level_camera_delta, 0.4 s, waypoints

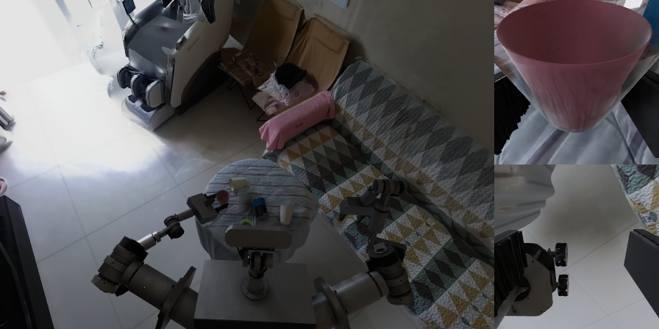R 486 1157 502, -2 100 1, 100 2 -4, 72. L -113 1279 645, 72 41 55, 61 0 -79, 66. Camera 1333, 1 83 56, 100 -2 0

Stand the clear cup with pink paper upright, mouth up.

R500500500500500500500 L500529500499500500498
